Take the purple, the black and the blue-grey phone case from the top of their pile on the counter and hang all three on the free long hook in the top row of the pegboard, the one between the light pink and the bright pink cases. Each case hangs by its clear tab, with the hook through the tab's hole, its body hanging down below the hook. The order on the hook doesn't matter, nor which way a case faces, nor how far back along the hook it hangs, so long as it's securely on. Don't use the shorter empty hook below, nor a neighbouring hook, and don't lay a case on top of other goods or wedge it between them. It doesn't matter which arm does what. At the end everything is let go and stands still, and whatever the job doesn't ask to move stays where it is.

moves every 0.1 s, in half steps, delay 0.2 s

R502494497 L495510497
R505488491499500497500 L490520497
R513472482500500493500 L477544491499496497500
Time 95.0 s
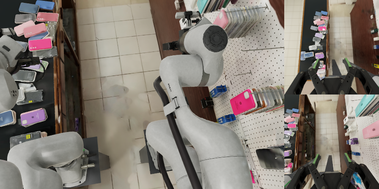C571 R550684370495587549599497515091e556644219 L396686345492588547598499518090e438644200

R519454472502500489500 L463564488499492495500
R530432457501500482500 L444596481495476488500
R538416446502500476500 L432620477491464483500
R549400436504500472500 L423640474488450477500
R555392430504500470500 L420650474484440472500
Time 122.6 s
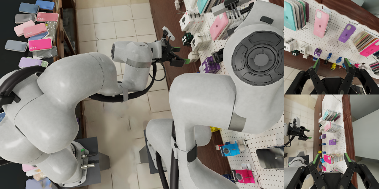C571 R577618330543572555580442515091e547655210 L558703369592536516533453418090e442621279

L311556478430474524500
L313556475431470523500
L315558471433468524500
L318560466436464523500
L320560463436462523500
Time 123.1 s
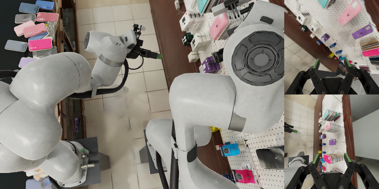C571 R577618330543572555580442515091e547655210 L525714374581557515556433451090e433618274

L323562458438460524500
L324564456439458525500
L326564452442454524500
L328566449444452525500
L332566442448450525500
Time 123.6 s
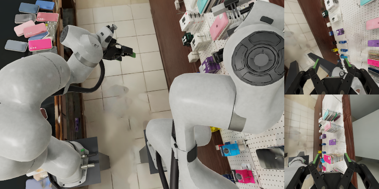C571 R577618330543572555580442515091e547655210 L493727375566574513575434494090e427617270

L334568439450448526500
L336568432453446526500
L338570429456444528500
L338570425459442527500
L341572424462442529500
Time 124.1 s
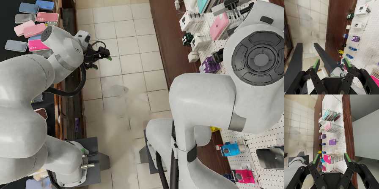C571 R577618330543572555580442515091e547655210 L461740371549587509579452538090e424617269

L342572422468440532500
L344574421469438533500
L345578420474436533500
L348580419476436533500
L350586415478436534500
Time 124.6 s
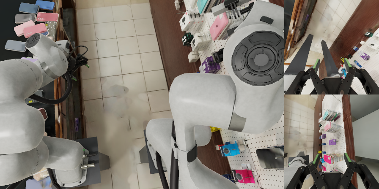C571 R577618330543572555580442515091e547655210 L431753363529596506563477574090e422617269

L353588415480436535500
L356592414482434531500
L356596414484432528500
L357600412488430521500
L356604409491430516500
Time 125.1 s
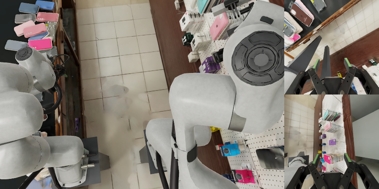C571 R577618330543572555580442515091e547655210 L401768351507600503528495596090e419618276

L357608408492430509500
L359612409493430505500
L365618415495436501500
L365624422496444500500
L372636433497460498500
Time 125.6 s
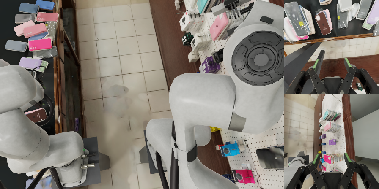C571 R577618330543572555580442515091e547655210 L373785337499600502482498598090e408625291

L379646441498470496500
L399652455498484496500
L415654467499492495500
L441646482e365630521
L462636494e388624514
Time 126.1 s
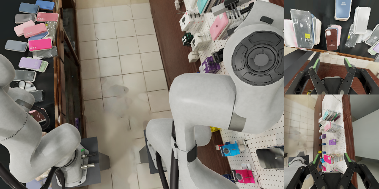C571 R577618330543572555580442515091e547655210 L349808324498600499461500592090e386642304

L480616502
L494598506
L505570512
L511550513
L512526511
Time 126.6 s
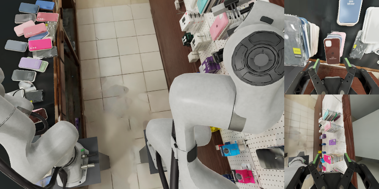C571 R577618330543572555580442515091e547655210 L342829322499600498462501592090e370660308

L513512510
L512502507
L513496505
L515496506
L516496505
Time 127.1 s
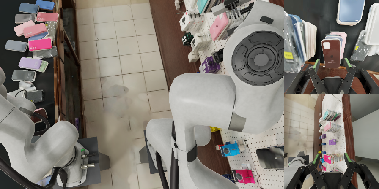C571 R577618330543572555580442515091e547655210 L341833323499600499462501592090e367666309

L516496505
L517496503
L517500503
L519502504
L519512504504498498500
L519520504504496498500
L519528504504496498500
L519532504502496497500
L516534505503496495500
L515534506503496495500
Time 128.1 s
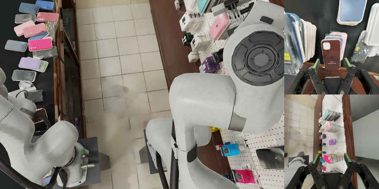C571 R577618331543572555580442515091e547655210 L342836322498600499461501592090e366668309

L514532508
L514530508
L514526508
L515522506
L515516506
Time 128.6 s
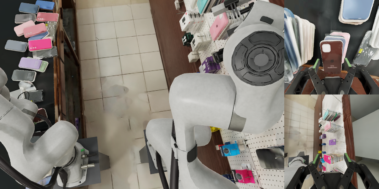C571 R577618330543572555580442515091e547655210 L342842322499600498460501591090e365674310

L515510506
L514504508
L514500508
L517498507
L517498507
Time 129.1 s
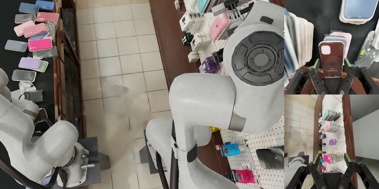C571 R577618330543572555580442515091e547655210 L341844322499600498459501591090e364676311

L518498506
L518498506
L518498506
L518498506
L518498506
L514496504
L510496499
L509494496
L507494495
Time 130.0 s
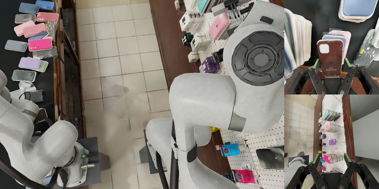C571 R577618331543572555580442515091e547655210 L342844324500600500459500591090e363677310

L509494496
L509494496
L509494496
L507494495
L507494495
L505494496
L503494499
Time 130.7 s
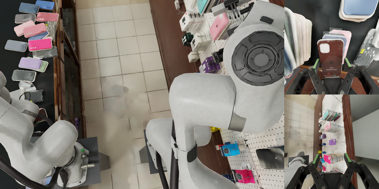C571 R577618331543572555580442515091e547655210 L343844323500600500459500591090e363676309

L500494500
L500494500
L500494500
L500494500
L500494500
L500494500
L500494500
L500494500
L500494500
L500494500
L500494500
L500496500
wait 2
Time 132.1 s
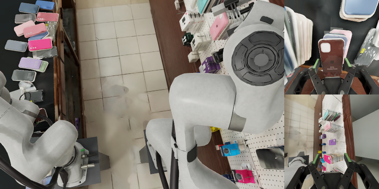C571 R577618331543572555580442515091e547655210 L343844323500600500459500591090e363676309

hold
hold
L500502500500500500460
L500502500500500500460
L500502500500500500460
L500502500500500500460
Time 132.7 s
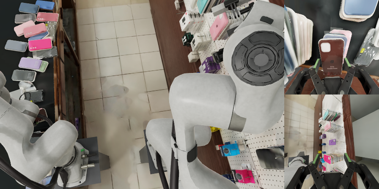C571 R577618331543572555580442515091e547655210 L343843323500600500459500591077e363676309

L500502500500500500460
L498502499500500500460
L500490500500500500460
L502480501
L506450501
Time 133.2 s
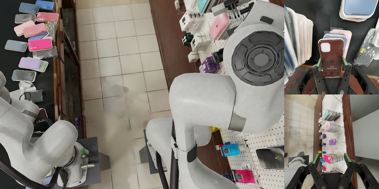C571 R577618331543572555580442515091e547655210 L343843323500600500459500591075e363674309

L510422503
L528382507500504500490
L544352512498508499490
L578330522498522499490
L601318529497532498490
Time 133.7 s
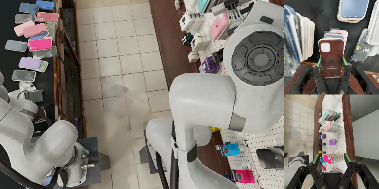C571 R577618331543572555580442515091e547655210 L344832324499600501461498592075e369664308

L623318535497548498490
L634324536497560498490
L641332540497570498490
L642340543497576498490
L642348550500578496490
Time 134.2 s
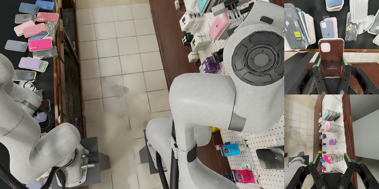C571 R577618331543572555580442515091e547655210 L365804333499600501488499599075e391639303

L644352556502578492490
L643360557505576487490
L639364555506576482490
L636368556511576477490
L640372558514574471490
